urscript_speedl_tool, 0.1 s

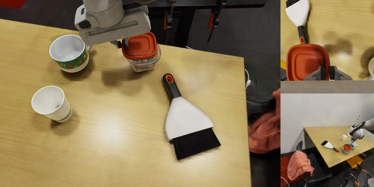R -62 431 404, 22 98 2, -97 22 -7, 7. Camera 552, -1 89 47, 100 1 0

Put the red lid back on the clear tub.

speedl(in_tool([-0.014, -0.007, 0.003, -0.03, -0.01, -0.04]), a=5)
rq_move(255)
